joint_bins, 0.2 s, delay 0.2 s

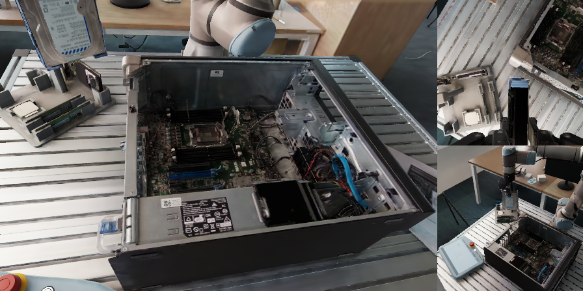R joints 25 -102 101 -89 -91 -4, 290 -309 335, 0 1 -100, 87 50 0, 25. Camera 766 -171 493, -63 22 -75, 19 97 13

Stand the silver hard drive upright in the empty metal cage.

155 132 125 126 128 166 0
